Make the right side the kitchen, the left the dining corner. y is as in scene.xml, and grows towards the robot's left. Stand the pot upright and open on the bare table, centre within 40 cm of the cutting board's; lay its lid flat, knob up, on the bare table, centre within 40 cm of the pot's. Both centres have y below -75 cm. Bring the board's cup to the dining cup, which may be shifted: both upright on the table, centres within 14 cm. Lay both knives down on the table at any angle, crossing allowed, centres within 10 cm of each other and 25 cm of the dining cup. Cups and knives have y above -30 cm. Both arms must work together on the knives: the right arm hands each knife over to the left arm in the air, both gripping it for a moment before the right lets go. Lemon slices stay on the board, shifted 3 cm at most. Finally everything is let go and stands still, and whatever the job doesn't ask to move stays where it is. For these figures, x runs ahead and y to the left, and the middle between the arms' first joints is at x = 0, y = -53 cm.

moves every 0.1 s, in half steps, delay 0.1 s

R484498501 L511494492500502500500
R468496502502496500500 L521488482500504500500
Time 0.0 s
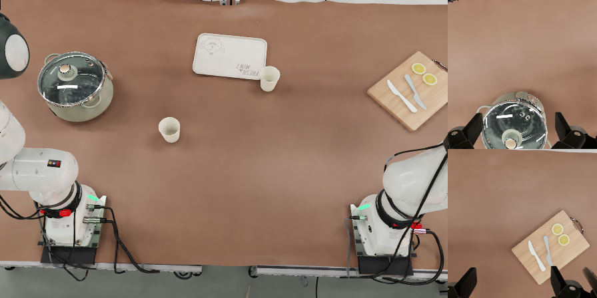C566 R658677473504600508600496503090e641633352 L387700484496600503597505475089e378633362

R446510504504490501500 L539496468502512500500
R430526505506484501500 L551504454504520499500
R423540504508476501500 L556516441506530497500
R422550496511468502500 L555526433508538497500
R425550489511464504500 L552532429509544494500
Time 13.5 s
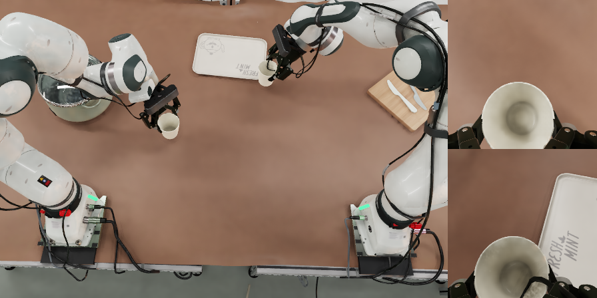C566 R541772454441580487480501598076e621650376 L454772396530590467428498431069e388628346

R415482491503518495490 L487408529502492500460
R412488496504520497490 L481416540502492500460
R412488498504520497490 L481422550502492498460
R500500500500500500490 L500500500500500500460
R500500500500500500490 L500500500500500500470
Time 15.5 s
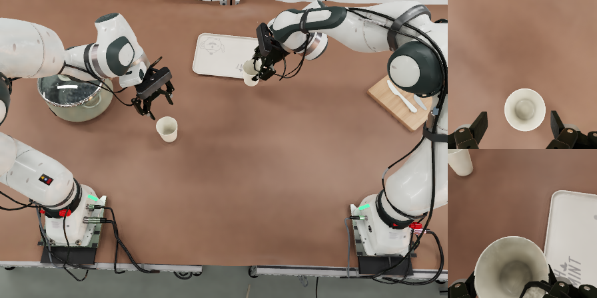C566 R529769451442581492489501599076e617649372 L451759399530590469431499428089e381626336

L504498501
hold
hold
hold
hold
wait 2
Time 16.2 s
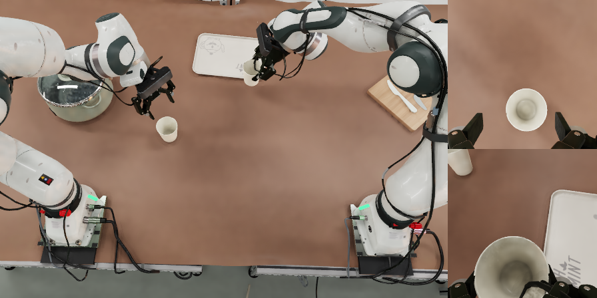C566 R529769452442581492489501599076e617649372 L451759400531590469431499427089e382626337

L496510501
L494520501
L490532502
L488540502
L486544503502502500500
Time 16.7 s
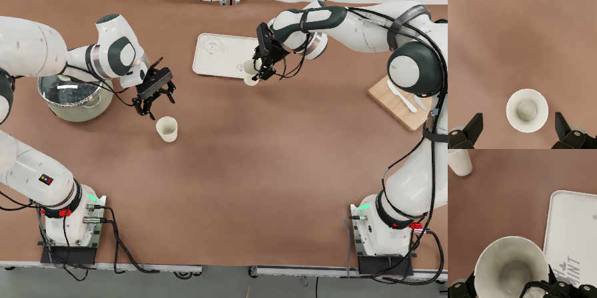C566 R529769452442581493489501599076e617649372 L452761400531590469431499428089e383626339

L484546501
L484544501
L486544499
L487542496
L489542494
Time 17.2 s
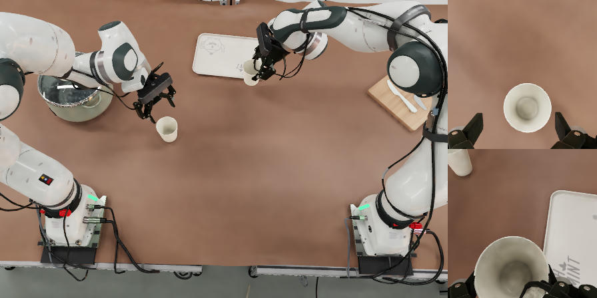C566 R529769452442581493489501599076e617649372 L451768401532590469430500428089e386628344

L496546489
L501552486
L507552480
L509550480
L505536483
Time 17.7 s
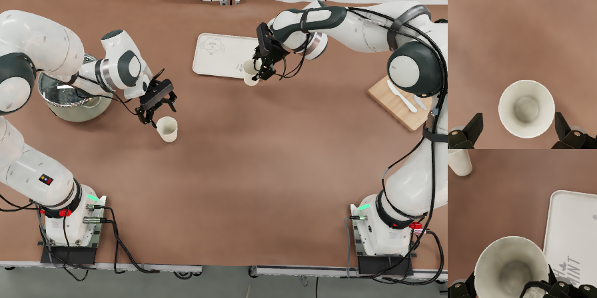C566 R529769452442581493489501599076e617649372 L452777400532590469431500428089e388629349

L503530485
L504524487
L504522489
L504524487
L506528487
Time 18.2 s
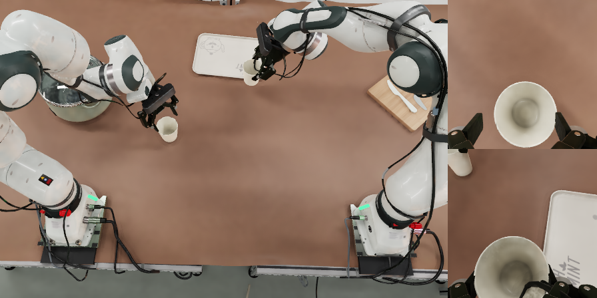C566 R529769452442581493489501599076e617649372 L452779399532589469431500428089e390630351

L505534485
L507540484
L507542482
L507540482
L501526486
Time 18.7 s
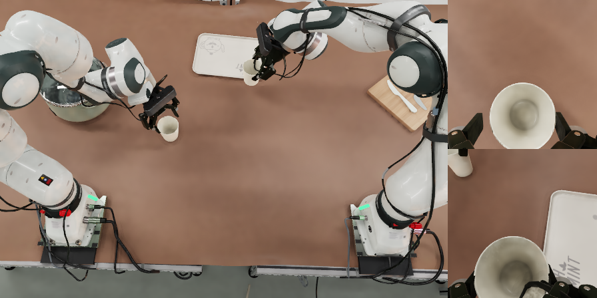C566 R529769452442581493489501599076e617649372 L453783397532590469431500428089e391631353

L501512494
hold
hold
hold
hold
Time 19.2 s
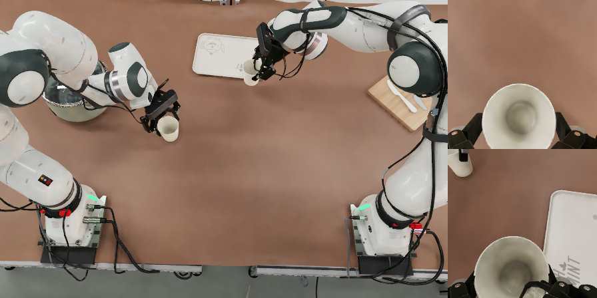C566 R529769452442581493489501599076e617649372 L453784397531590469430500428089e393632354

hold
hold
L496498499502502500460
L496498499502502500460
L496498499500500500460
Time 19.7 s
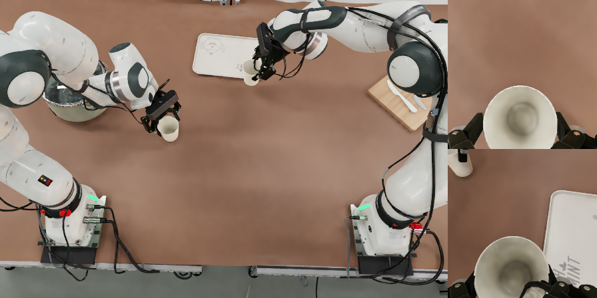C566 R529769452442581493489501599076e617649372 L454784397531590470430501429077e393632354

L495498497500500500460
L495498497500500500460
L495498497500500500460
L495498497
L495498497
L495498497
L495498497
L495498497
hold
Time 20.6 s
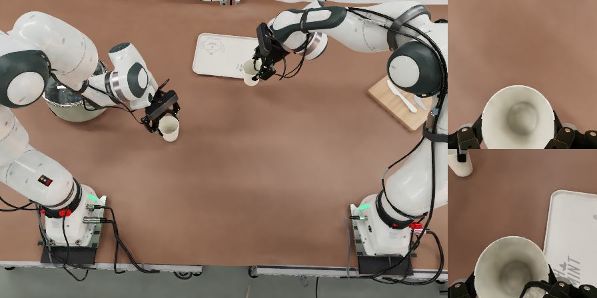C566 R529769452442581492489501599076e617649373 L453784396531590470430501429077e393632354

hold
hold
hold
L503498504
L503498504
L503498504
L503498504
L503500504
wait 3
R500488500 L502484502
R500476500 L502468502
R494460499 L502444502
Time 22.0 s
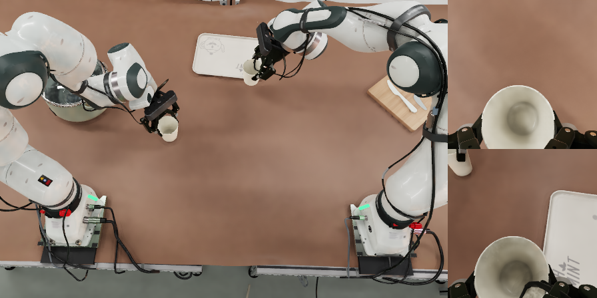C566 R528768452441581492489501599076e616649372 L453783397532590471430501429077e391631352

R487448496 L500424500
R470452491500506498490 L492410503498496502490
R455458488499510496490 L489404506496494503490
R442472484499514496490 L482406513497492505490
R439484487501518496490 L475410519497492505490
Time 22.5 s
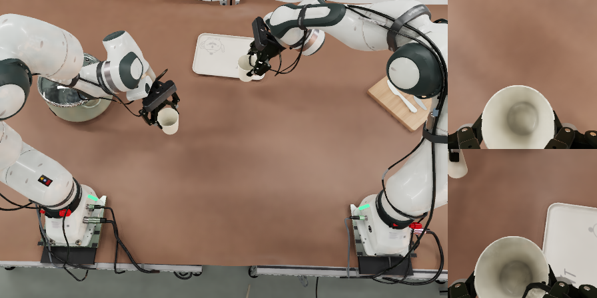C566 R520762452440579493491502600076e615648371 L455768398534589471430503428077e386628343

R438492493501520494490 L472416534497490507490
R436498497501522496490 L470422544497490507490
R435504502501522496490 L468432557497490507490
R434510506501522496490 L467440565497490505490
R434514508501522496490 L465452574497490505490
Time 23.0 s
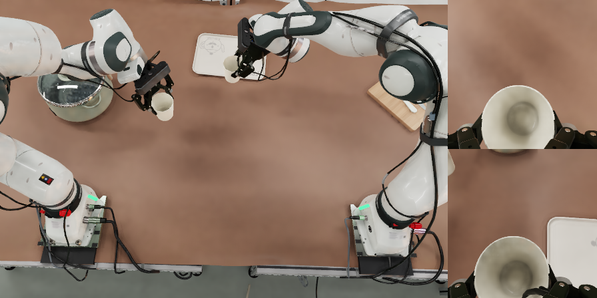C566 R507761449440580500503502600076e609650369 L451754406536589473434504425077e380626336

R433514510501520496490 L464460578495490507490
R433514510503520495490 L460470583495490507490
R431514511503520495490 L463478586495490507490
R431514511503522495490 L464490592493490507490
R429512511504522497490 L465502596494492509490
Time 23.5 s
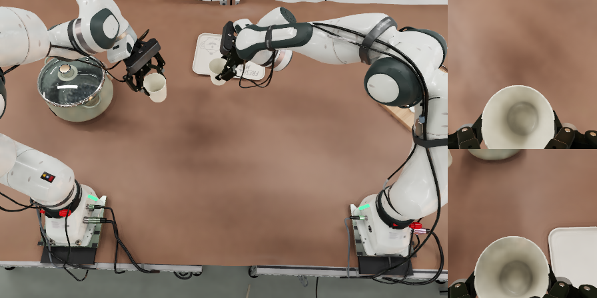C566 R494763448441580506514503599076e601654369 L445745419538589476438506422077e379626338

R429512511504522497490 L466512600492492510490
R429512513504520497490 L466516602491492508490
R427512513504520497490 L466522602491492508490
R427512513504522497490 L464526602493492507490
R426514516504522499490 L464530600493492507490
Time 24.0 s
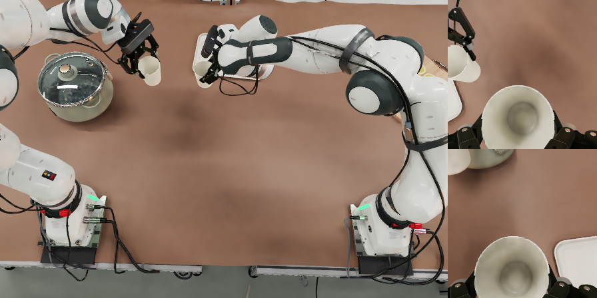C566 R480765447442581512525504597076e591660367 L440744435539589478442505419077e381628347

R425514514506522499490 L463536598493494507490
R426514516506522499490 L463542596493494507490
R426514516506522499490 L463550594493494505490
R426514516506522499490 L466560590493496505490
R424514518506522499490 L467570587493496505490
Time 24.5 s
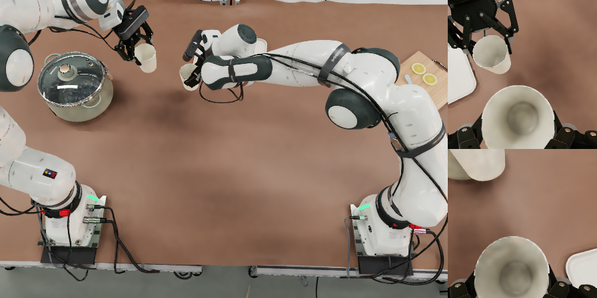C566 R467768445445581519537503593076e581668363 L434747451539590480447504415077e383632359

R424516518506522499490 L470580579493496505490
R426520518504520499490 L473588574494496503490
R426524518504520499490 L477598565494496503490
R428526517504520499490 L482604558496494503490
R433530521504518499490 L489610549496494501490
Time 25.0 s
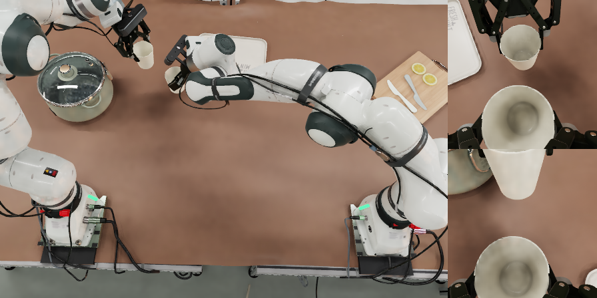C566 R453771444448581525547503588076e572680359 L429759461538590479450501413077e385638371

R440532519504514499490 L495606540498494500490
R457526522504510499490 L500586531
R474526525504508499490 L502574524
R489522528504508499490 L505564517
R499518527504506499490 L505560515
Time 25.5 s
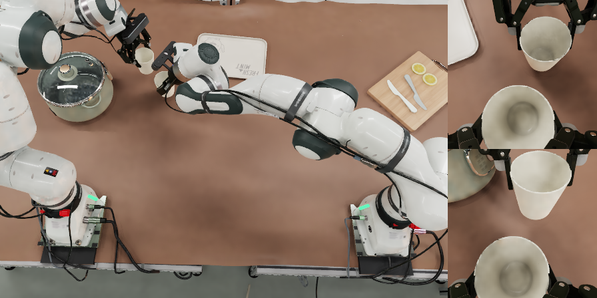C566 R445777444449581528551503586076e567692357 L428772465537591480451501413077e387644379

R503518526504506499490 L506556513
R506516523502506500490 L506552513
R506514523502506500490 L506548513
R509510525502506500490 L506540513
R509510525504506499490 L506540511
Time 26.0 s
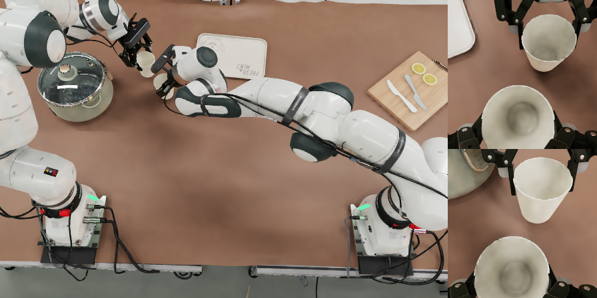C566 R444780443449581528551502586076e567696358 L428777465537591480451501413077e388646381

R509510527504506499490 L506540511
R509512527504506499490 L506544511
R507510527504506501490 L506542511
R507506527502506502490 L506536511
R507502527502506502490 L506532511
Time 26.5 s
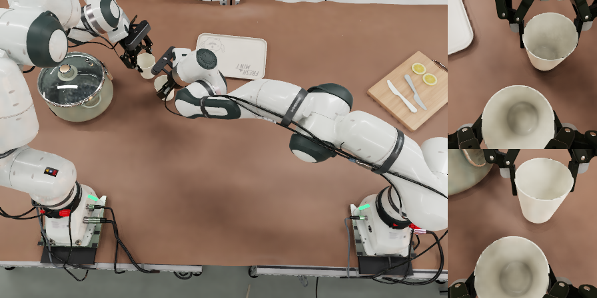C566 R444783443449582528551502586076e566698358 L428780465537591480451500413077e388647383

R507498527502506502490 L506528511
R507498527502506502490 L506526509
R507498525502506502490 L505524507
R506500521 L503518506
R503500514 L503508504
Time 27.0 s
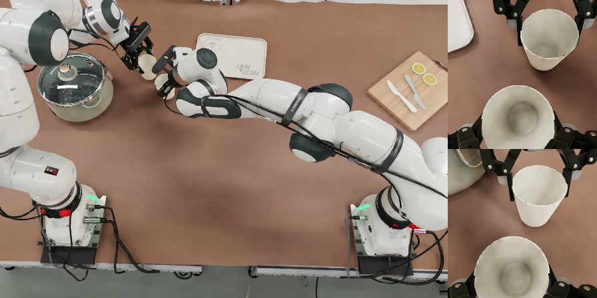C566 R445783446450581530553501585076e567699359 L428783466538590480452501412077e387649385

R499500506
R498500498 L502494500
R497500496 L502494498
R499500496 L499494496
L499496494
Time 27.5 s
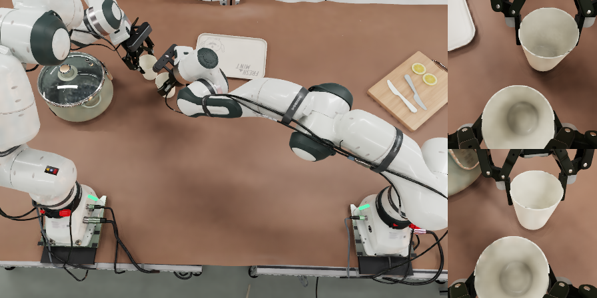C566 R445783447449581530553502585076e567699360 L429784467539590480452501412077e387650386

L499496494
L499496494
L499496494
L499496494
L499496494
R502500500500500498514 L499496494500498500514
R502500500500500498514 L499496494500498500513
R502500500500500498514 L499498494498500500513
R502500500500500498508 L497500494498500500509
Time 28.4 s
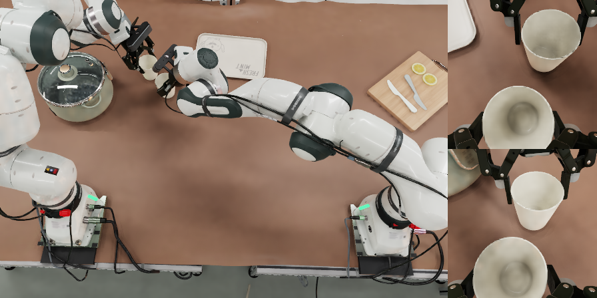C566 R445783447449581530553502585090e567699360 L429783467539590480452501412090e387650386

L497500494
L497502494
L497502496
hold
hold
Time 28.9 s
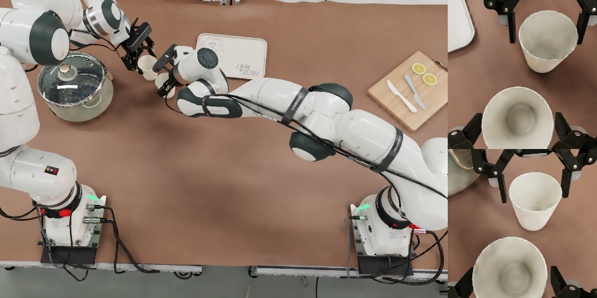C566 R445783447449581530553501585090e567699360 L429783466539590479452501412090e387650385

hold
hold
R509466492 L491466506
R518434489 L485432509
R546412487 L477396508502492502500
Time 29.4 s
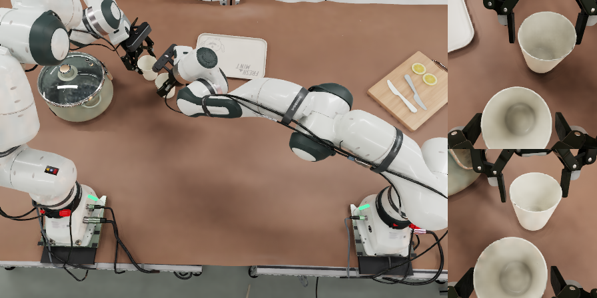C566 R445780447449581530553501585090e568696359 L428781466540589479452500412090e387648383

R577404488 L469372510503486504500
R602426491497502496500 L459380497501472508500
R616454489497500494500 L450398483502462510500
R620478488495500495500 L439424469500454512500
R618492488495500495500 L434440461502450512500
